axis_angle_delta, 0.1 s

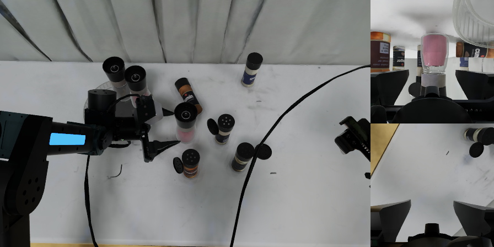R 300 -291 249, 24 -8 -97, 78 60 15, 69. L 451 46 70, 21 -92 -34, 97 23 -2, 80. Camera 149 1 719, 44 2 -90, 3 -100 -1

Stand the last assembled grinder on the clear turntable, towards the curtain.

right rotation: 0.01 -1.00 0.06 0.1; gripper: 6.9
left position: 0.8 -2.4 -0.7; rotation: 0.74 -0.07 0.67 0.4; gripper: 8.1
